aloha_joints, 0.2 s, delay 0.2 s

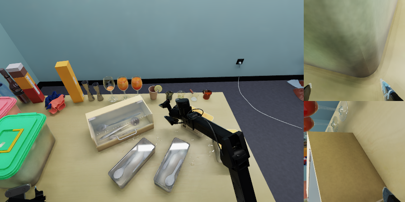R joints 23 131 106 -3 -20 75, 573 -2 126, 62 63 -46, -29 -37 -89, 88. L joints 83 105 38 36 47 44, 177 682 47, 79 49 -37, 39 -86 -32, 79. Camera -65 76 859, 71 -1 -71, -4 -100 -2
[1.453, 1.840, 0.660, 0.624, 0.812, 0.764, 0.90, 0.401, 2.290, 1.851, -0.059, -0.341, 1.306, 1.00]

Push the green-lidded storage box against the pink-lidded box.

[1.527, 2.011, 0.954, 0.243, 1.061, 1.049, 0.89, 0.374, 2.455, 2.046, -0.065, -0.445, 1.425, 1.00]
